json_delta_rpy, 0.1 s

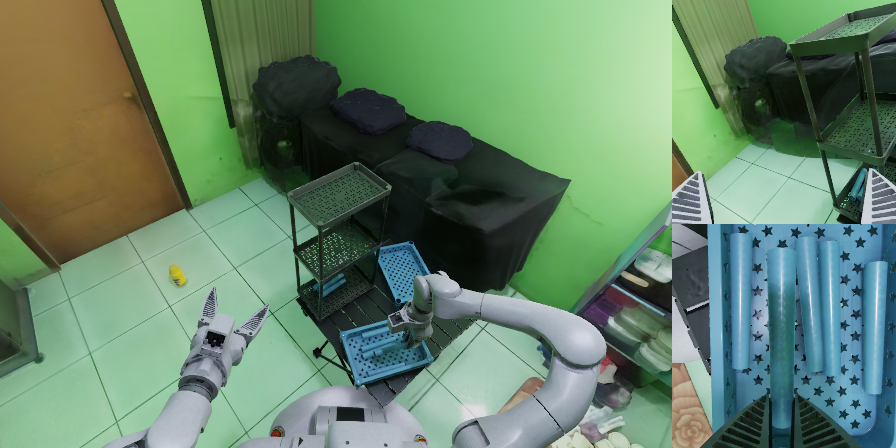R 397 -178 96, 0 1 -100, 94 34 0, 15. L 290 291 486, 94 -1 -34, -11 -96 -27, 119. Camera -125 59 1187, 70 2 -72, 5 -100 2

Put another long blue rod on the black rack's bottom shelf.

{"right": {"grip": 0.07}}
